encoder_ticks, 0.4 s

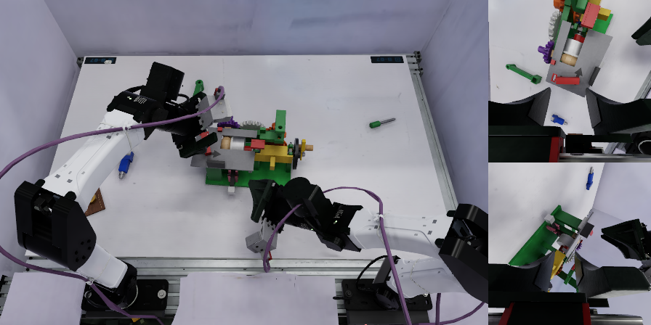R joints 57 73 26 17 -4 -102, 225 -5 129, 40 76 -50, 11 51 86, 39. L joints -22 89 79 -48 23 50, 339 126 192, 29 -55 -78, -95 -25 -18, 70. Camera -155 3 955, 48 2 -88, 0 -100 -2
2695,2883,2346,2246,2003,889,39,1794,3057,2946,1502,2312,2617,70

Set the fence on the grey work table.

2695,2883,2346,2246,2003,889,40,1791,3070,2925,1524,2313,2627,70
